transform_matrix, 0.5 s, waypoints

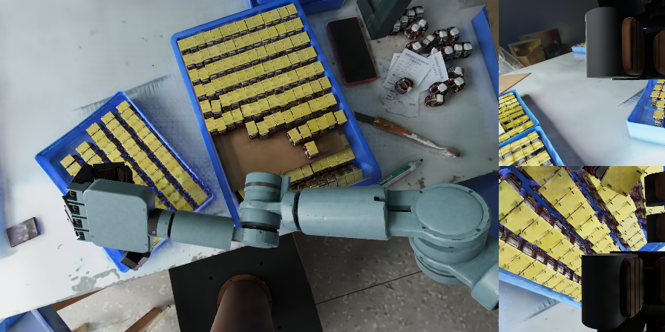R 367 130 79, 54 -10 -84, -65 -69 -33, 43, tips -72 -72 109, -80 -124 116, -58 -137 114, -14 -82 62, 5 -92 53. L 362 422 170, 93 0 -37, 0 -100 -1, 147, tips -81 47 121, -118 210 87, -92 222 82, -12 82 61, 8 92 53. Camera 251 -91 594, 20 -6 -98, -28 -96 0
right matrix: 0.543 -0.646 0.536 0.367 -0.718 -0.689 -0.104 0.130 0.436 -0.329 -0.838 0.079; gripper: 0.043; thumb: -0.072 -0.072 0.109; index: -0.080 -0.124 0.116; middle: -0.058 -0.137 0.114; ring: -0.014 -0.082 0.062; little: 0.005 -0.092 0.053
left matrix: 0.366 0.001 0.931 0.362 -0.006 -1.000 0.003 0.422 0.931 -0.007 -0.366 0.170; gripper: 0.147; thumb: -0.081 0.047 0.121; index: -0.118 0.210 0.087; middle: -0.092 0.222 0.082; ring: -0.012 0.082 0.061; little: 0.008 0.092 0.053

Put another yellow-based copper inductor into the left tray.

right matrix: 0.536 -0.653 0.535 0.367 -0.730 -0.677 -0.096 0.128 0.425 -0.339 -0.840 0.122; gripper: 0.047; ring: -0.014 -0.081 0.062
left matrix: 0.365 0.002 0.931 0.362 -0.006 -1.000 0.004 0.423 0.931 -0.007 -0.365 0.170
